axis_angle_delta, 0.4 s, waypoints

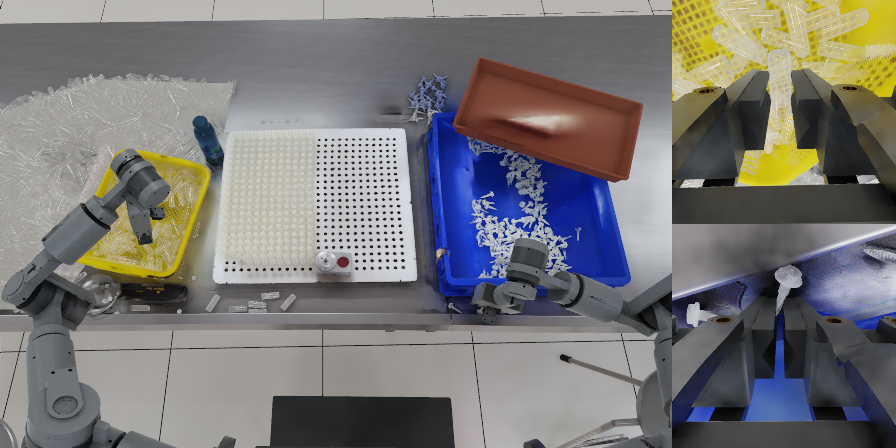R 371 -292 17, 21 -7 -97, 30 95 0, 4. L 512 547 109, -1 24 -97, -96 -29 -7, 13. Camera 7 45 1271, 42 2 -91, 1 -100 -2

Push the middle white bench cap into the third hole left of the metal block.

right position: -0.1 0.0 0.0; gripper: 0.0
left position: 0.0 0.2 -3.3; rotation: -0.25 0.55 -0.80 0.6; gripper: 0.0
